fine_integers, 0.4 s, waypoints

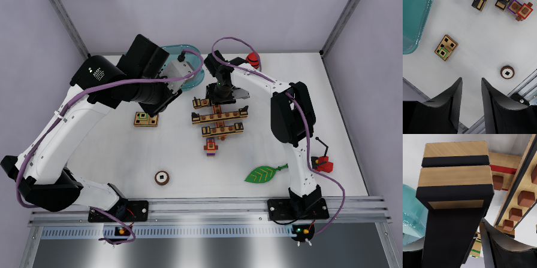R 414 -15 79, 26 9 -96, -95 -16 -28, 31. L 228 131 321, 48 -31 -82, -78 -57 -25, 25. Camera -165 17 872, 48 0 -88, -1 -100 -1
41372,-1507,7868,-22084,18624,-2090,3094,22781,13097,32066,25919,-14345,9312,2514

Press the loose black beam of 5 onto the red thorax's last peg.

41238,-1702,7672,-22242,18684,-2156,1772,22710,12989,31777,25815,-14494,9139,2554
